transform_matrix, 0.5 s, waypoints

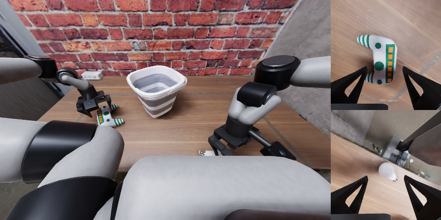R 191 -154 107, -23 -13 -96, -47 88 0, 89. L 398 378 64, -14 -9 -99, -53 85 0, 89. Base. Camera 63 57 432, 69 -1 -73, 0 -100 1
right matrix: -0.853 -0.468 -0.231 0.191 -0.451 0.884 -0.126 -0.154 0.263 -0.004 -0.965 0.107; gripper: 0.089
left matrix: -0.835 -0.533 -0.136 0.398 -0.525 0.846 -0.090 0.378 0.163 -0.004 -0.987 0.064; gripper: 0.089
base: 0.000 0.000 0.000

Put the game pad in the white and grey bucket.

right matrix: -0.849 -0.475 -0.231 0.191 -0.457 0.880 -0.130 -0.154 0.265 -0.005 -0.964 0.107
left matrix: -0.833 -0.533 -0.149 0.398 -0.525 0.846 -0.095 0.374 0.177 0.000 -0.984 0.022; gripper: 0.087
